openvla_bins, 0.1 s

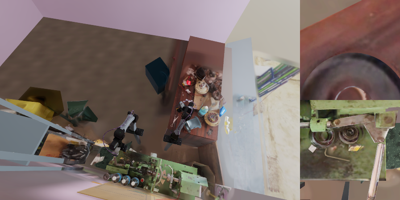R -287 470 1331, -10 79 60, -97 -20 10, 93. L 393 96 1934, -54 -17 82, 71 -61 34, 75. Camera 1713, 0 -44 -90

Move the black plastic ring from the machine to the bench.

128 128 128 128 128 128 255 128 128 128 127 128 129 93
